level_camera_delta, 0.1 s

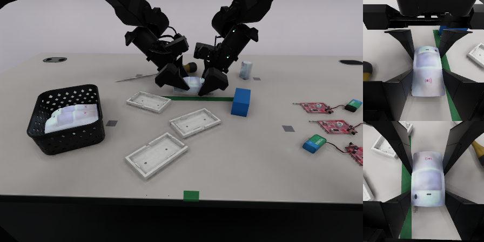R 65 281 550, -50 86 5, 9 0 100, 65. L 16 266 554, 70 72 -7, -10 0 -100, 60. Camera 293, 0 60 80, 100 0 0

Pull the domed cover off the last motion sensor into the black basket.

R500500500500500500485 L500500500500500500485
